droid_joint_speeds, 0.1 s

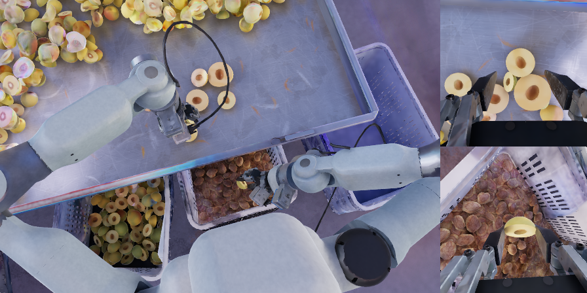R joints -156 -20 77 134 -15 -15 -23, 261 -93 292, 22 50 -84, 63 58 51, 41. L joints 131 56 -101 -102 -13 -20 73, 427 41 485, 0 -14 -99, -11 98 -14, 66. Camera 84 31 1438, 26 -7 -96, -26 -96 0

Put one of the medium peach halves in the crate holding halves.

[0.15, -0.22, -0.33, -0.11, 0.08, -0.07, 0.25, 0.61, -0.08, 0.08, 0.12, 0.04, -0.04, -0.02, -0.03, 0.36]
